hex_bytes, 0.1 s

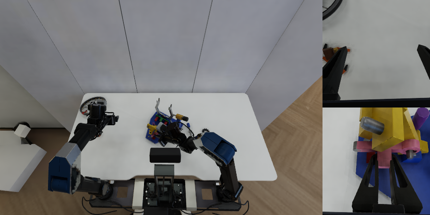R -30 898 429, -69 57 45, 54 -1 84, 16. L -293 777 476, 1 71 70, 100 -1 -1, 95. Camera 951, -1 82 57, 100 1 0

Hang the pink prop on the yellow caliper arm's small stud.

7FD8067F77F98027F6FFF800800800800800800018
